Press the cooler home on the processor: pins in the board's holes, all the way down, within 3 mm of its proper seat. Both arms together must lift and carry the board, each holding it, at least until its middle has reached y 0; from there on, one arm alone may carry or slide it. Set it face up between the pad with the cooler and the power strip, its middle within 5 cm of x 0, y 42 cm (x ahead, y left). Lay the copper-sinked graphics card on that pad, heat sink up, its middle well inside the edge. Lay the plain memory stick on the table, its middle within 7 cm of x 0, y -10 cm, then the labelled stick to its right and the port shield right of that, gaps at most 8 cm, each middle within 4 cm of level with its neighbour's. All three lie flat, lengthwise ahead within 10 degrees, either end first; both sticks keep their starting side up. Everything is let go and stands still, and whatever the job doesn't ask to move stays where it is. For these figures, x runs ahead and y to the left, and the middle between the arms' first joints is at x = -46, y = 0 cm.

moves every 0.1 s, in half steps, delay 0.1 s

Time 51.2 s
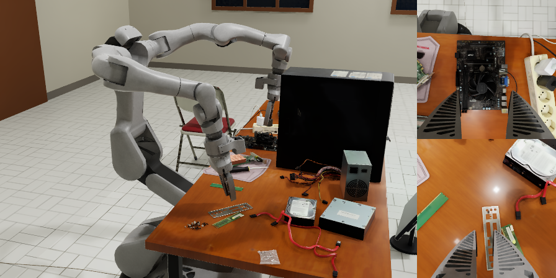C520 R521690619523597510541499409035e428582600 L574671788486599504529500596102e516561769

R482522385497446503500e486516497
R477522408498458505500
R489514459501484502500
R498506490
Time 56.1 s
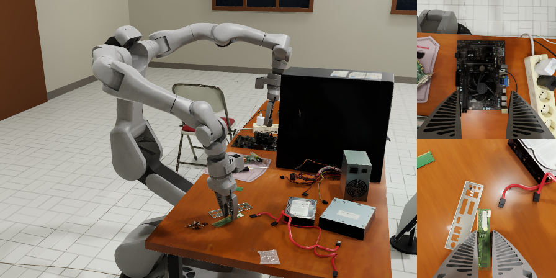C520 R519698599519597515567499425028e427587600 L574671788486599504529500596102e516561769

R499504503
R499504504
R499504504
hold
hold
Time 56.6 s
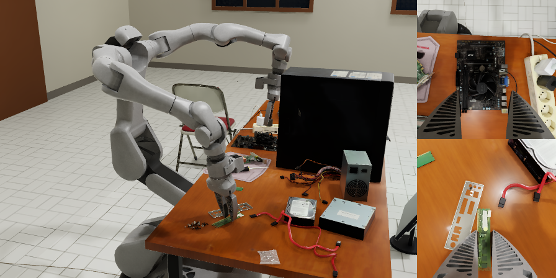C520 R519698599519597515567499426028e426587600 L574671788486599504529500596102e516561769

hold
hold
R500502500
R500504500
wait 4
R499500498498500501493
R499500498498500501493
R499498496498500501495
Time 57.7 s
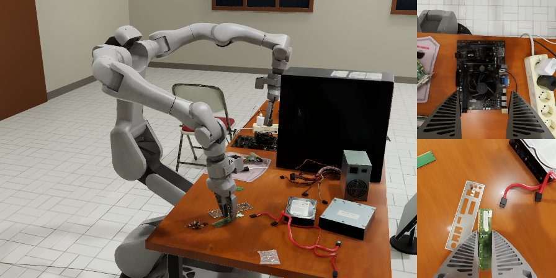C520 R519699600519597516567499426026e426587600 L574671788486599504529500596102e516561769

R498498494
R498498494
R498498494
R498498494498500501507
R497498497
R497500497
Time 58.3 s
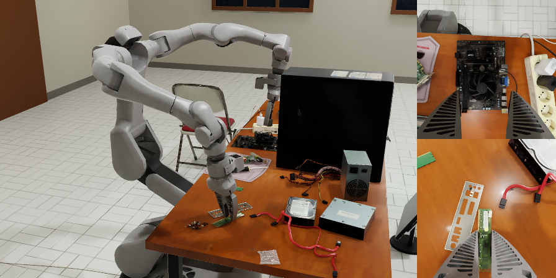C520 R519698600519597515567498426025e426587600 L574671788486599504529500596102e516561769

R499502496
hold
hold
hold
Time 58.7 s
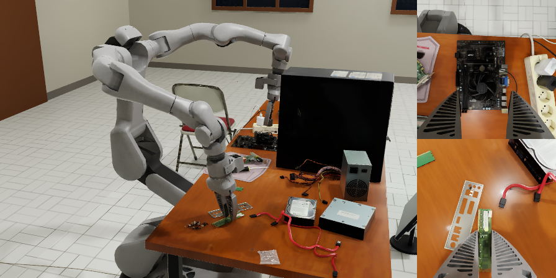C520 R519698600519597515567498426025e426587600 L574671788486599504529500596102e516561769

hold
R498496501
R498494501
R500470511502508499500
R497450522502514499500
R502458552500534500500
R501476578499550498500
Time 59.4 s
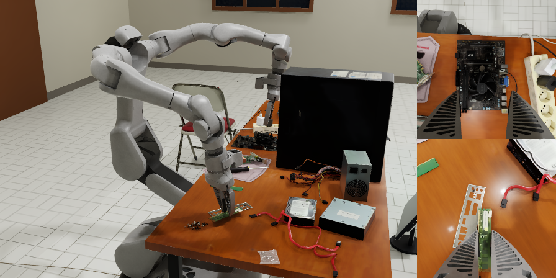C520 R519693603520597514560499420025e425585600 L574671788486599504529500596102e516561769

R485494588501552502500
R475506588499552504500
R478508591499554504500
R479506599499560504500e510524505
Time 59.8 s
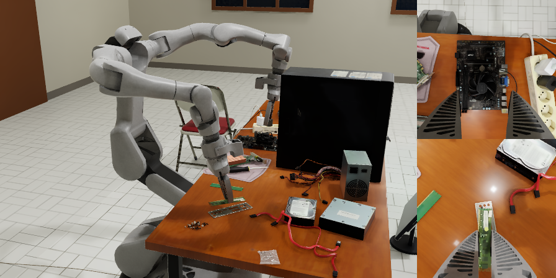C520 R518691621525597505526499404025e426587600 L574671788486599504529500596102e516561769

R480500609499568503500e513522506
R481498618499574503500
R473504618499578504500
R463514614501578508500
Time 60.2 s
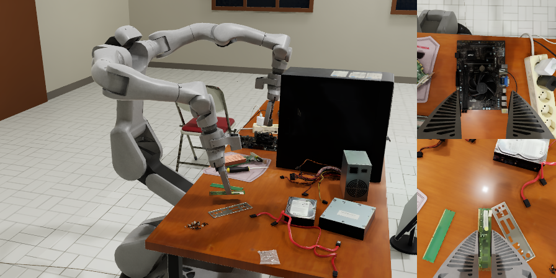C520 R519690636527596498495499400025e428588601 L574671788486599504529500596102e516561769

R469528577500552506500
R497524537498526501500e542472515
R505516515499508498500e527474509
R513504506
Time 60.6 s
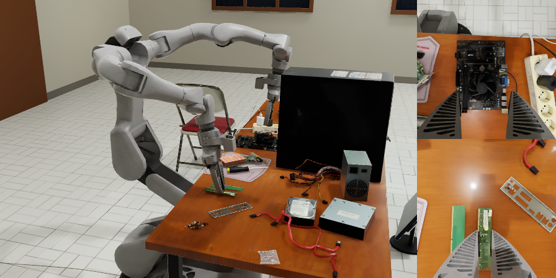C520 R513697649521597491466498406025e435587603 L574671788486599504529500596102e516561769

R510498503
R505498502
R504498501
R504498501
R504498501
R504498499
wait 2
R502500499500502500528
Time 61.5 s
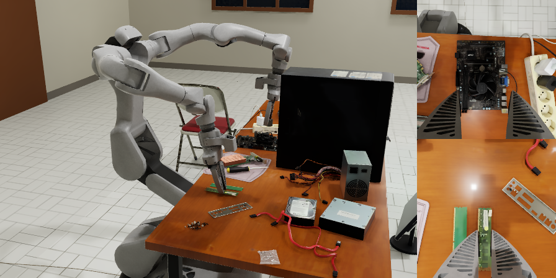C520 R514697650522597491466499406025e437585604 L574671788486599504529500596102e516561769

R500500500500502500528
R498500501500500500516
hold
hold
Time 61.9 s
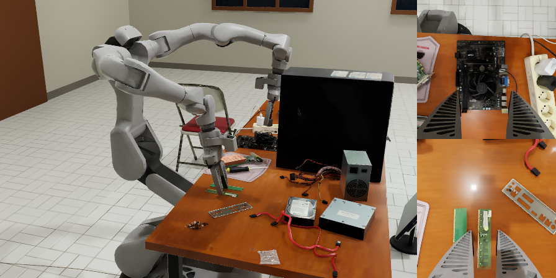C520 R515697649522597491465499406051e436585603 L574671788486599504529500596102e516561769

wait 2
R500476494501496502500
R502450489501492502500
R515444458501472504500
R521454435502456506500e492446496
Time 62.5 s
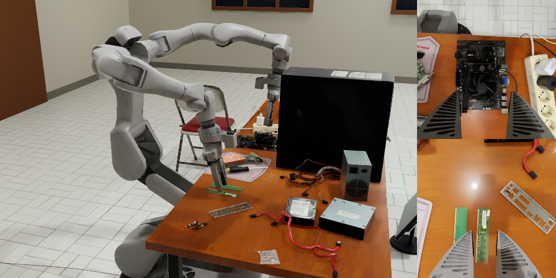C520 R514692648521598493472499404051e435582603 L574671788486599504529500596102e516561769

R522472420500452506500e500460500
R524480419499450504500
R517500424500450506500
R507516425500450506500
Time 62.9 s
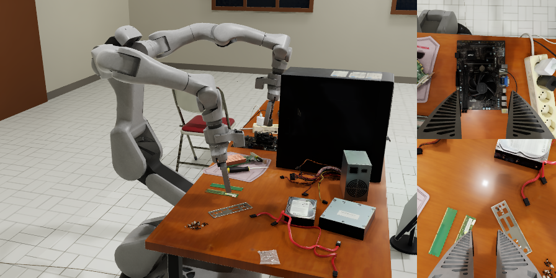C520 R520687632519598500507499400051e435577603 L574671788486599504529500596102e516561769

R502528435502456506500
R501530440501458504500
R503524454501468504500
R502520470503476501500
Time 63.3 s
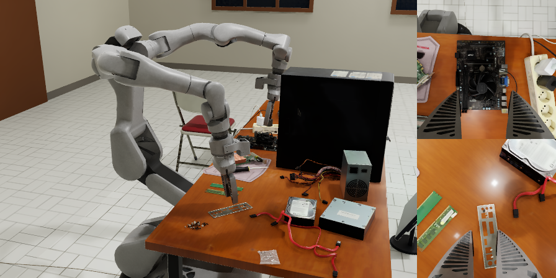C520 R521692617515599506540499408051e436579603 L574671788486599504529500596102e516561769

R506510487502488499500
R504500499
R504498501
R504498501
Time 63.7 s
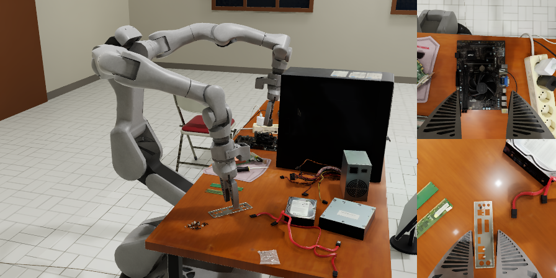C520 R521693615515599507544500410051e436579603 L574671788486599504529500596102e516561769

R503498501
R503498501
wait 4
R501510504500498500500
R503522508500496500500
R498526507
R494524502
R496518499
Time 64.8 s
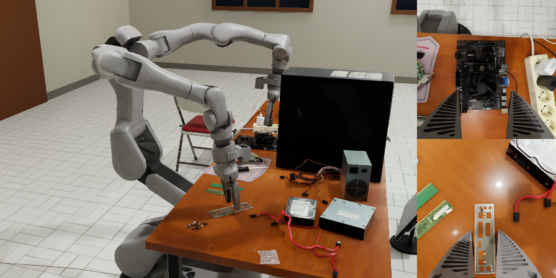C520 R523695617516598508546500411051e437580604 L574671788486599504529500596102e516561769

R495516498
R497512497
R497510497
R497508497
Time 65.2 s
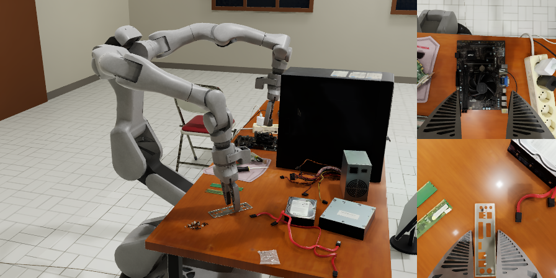C520 R523697617516598508546500411051e437581604 L574671788486599504529500596102e516561769

R497506497
R497506497
R497506497
R497504497
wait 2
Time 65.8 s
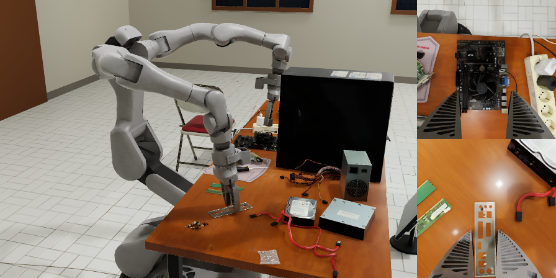C520 R522698617515599508546500411051e437581604 L574671788486599504529500596102e516561769

hold
R500502500
R500504500
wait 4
R500500500500500500488
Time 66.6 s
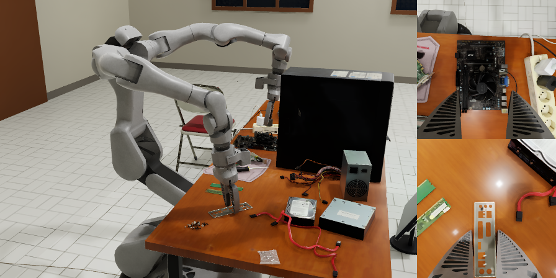C520 R522698617515599508546500411051e438582604 L574671788486599504529500596102e516561769

R500500500500500500488
R500500500500500500494
hold
hold
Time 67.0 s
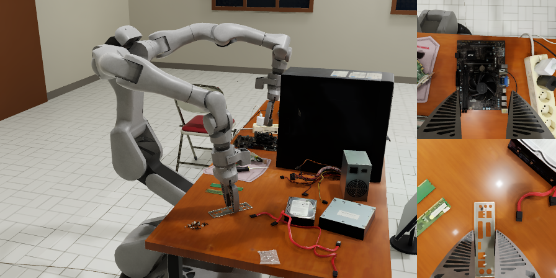C520 R522698617515599508546500411042e437581604 L574671788486599504529500596102e516561769

hold
R500500500500500500507
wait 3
R500496500
R500492500
R496472506500506500500
R491452512500514500500
R486456526500532500500
R479474535500546500500
R466494536501548502500
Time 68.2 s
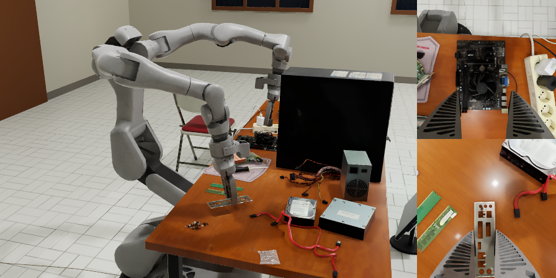C520 R520691622517598504526500403042e435580603 L574671788486599504529500596102e516561769

R464500536501548502500
R474498539500550500500
R474498539500550500500
R478500538499550498500
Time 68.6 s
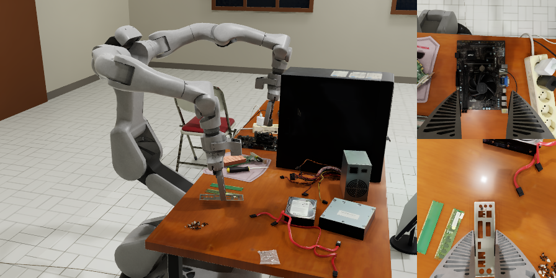C520 R514692629516599499494500400042e431582601 L574671788486599504529500596102e516561769

R478506540499550498500
R485518529501532497500
R491530516502514499500
R494526506e510490503
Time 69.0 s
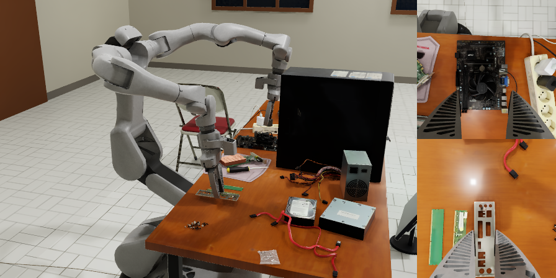C520 R510694635516598494467500406042e428583601 L574671788486599504529500596102e516561769

R497516503e512480504
R514494503
R510492503
R505496502
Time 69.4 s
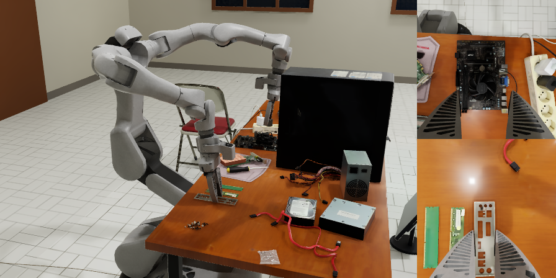C520 R509698635516599494466499406042e429582601 L574671788486599504529500596102e516561769

R503496503
R503496503
R503496503
R503498503
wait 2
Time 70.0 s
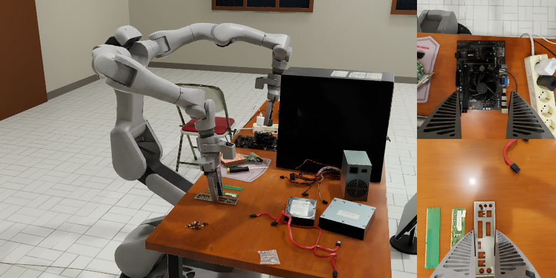C520 R510697635516599494466500406042e430582601 L574671788486599504529500596102e516561769

hold
R500498500500500500514
R500500500500500500514
R500500500500500500509
hold
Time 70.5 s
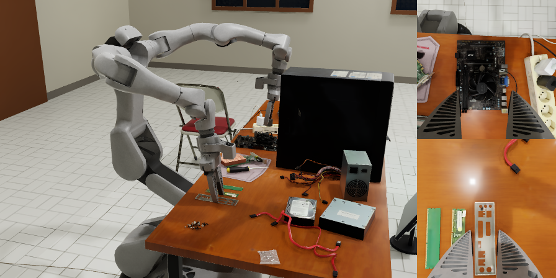C520 R510697635516599494466500406054e429581601 L574671788486599504529500596102e516561769

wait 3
R498480501
R498460501
R499430492
R502410487e486444497
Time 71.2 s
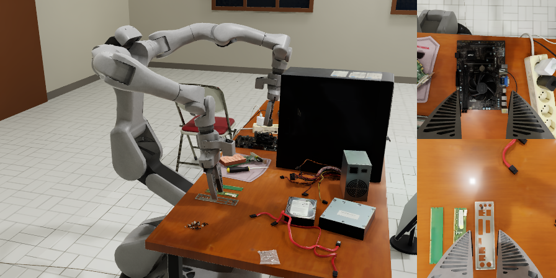C520 R509692635515599494465500406055e428579601 L574671788486599504529500596102e516561769

R502410482e482440498
R505414479
R499436481
R496456482
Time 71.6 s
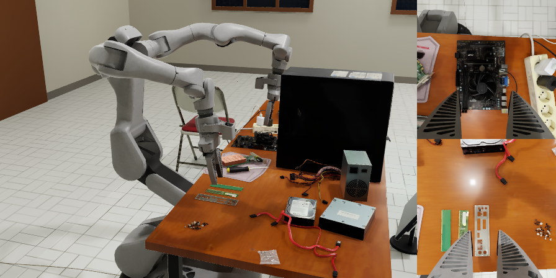C520 R509676633516599495466500406055e425570600 L574671788486599504529500596102e516561769

R496478489e494470502
R498492494e499474504
R508488497
R506494498
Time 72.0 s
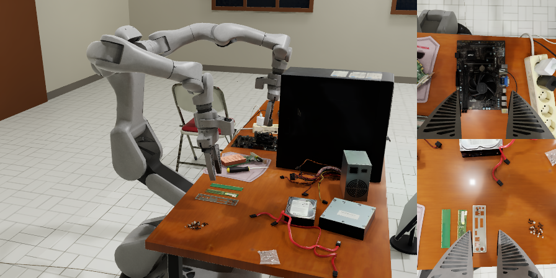C520 R508673631516599494466500406055e424567600 L574671788486599504529500596102e516561769

hold
hold
hold
hold
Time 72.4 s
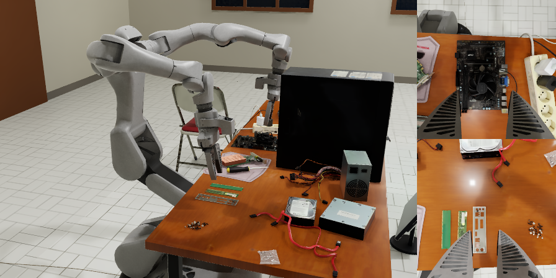C520 R508672631516599494466500406055e424566600 L574671788486599504529500596102e516561769

hold
hold
hold
hold
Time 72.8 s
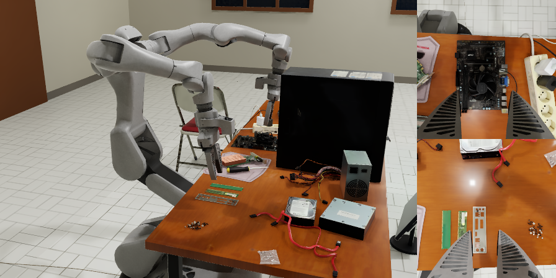C520 R508672631516598494466500406055e424566600 L574671788486599504529500596102e516561769

hold
hold
hold
hold
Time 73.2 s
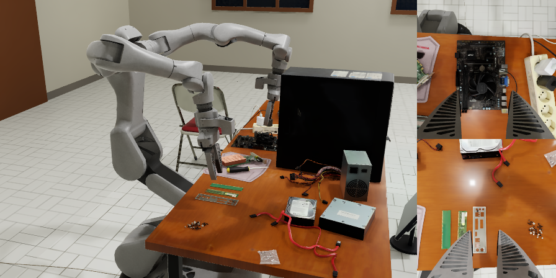C520 R508672631516599494466500406055e424566600 L574671788486599504529500596102e516561769

done
